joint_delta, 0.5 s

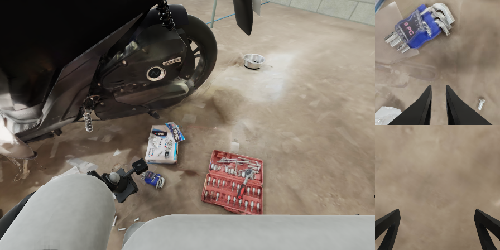R joints 50 44 53 -122 47 72 -9, 217 -491 111, 24 -10 -97, -34 -94 1, 85. L joints 26 61 -2 -126 1 40 -39, 377 260 82, 26 -29 -92, -79 -61 -3, 16. Torso joints 26. Base. Camera 63 60 752, 70 0 -72, 0 -100 0

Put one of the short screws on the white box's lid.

R500500500500500500500501 L631628606458580397522501
